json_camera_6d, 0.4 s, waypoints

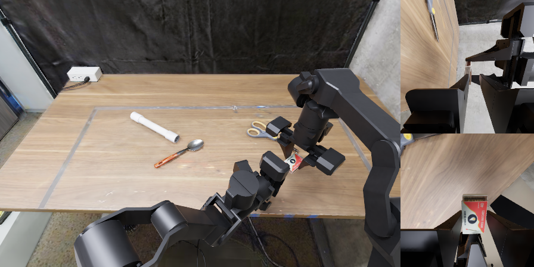R 253 74 598, 2 70 71, 61 55 -56, 32. L 219 93 576, 79 -43 45, 3 -70 -71, 17. Camera 632, -2 -68 -73
{"right": {"position": [0.253, 0.074, 0.598], "rotation": [0.790, -0.447, 0.420, 0.613, 0.553, -0.564], "gripper": 0.032}, "left": {"position": [0.219, 0.093, 0.576], "rotation": [-0.616, -0.574, 0.539, 0.027, -0.699, -0.714], "gripper": 0.017}}

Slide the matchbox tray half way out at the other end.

{"right": {"position": [0.253, 0.074, 0.598], "rotation": [0.772, -0.462, 0.436, 0.635, 0.542, -0.551], "gripper": 0.024}, "left": {"position": [0.199, 0.104, 0.565], "rotation": [-0.617, -0.574, 0.538, 0.024, -0.698, -0.716], "gripper": 0.018}}
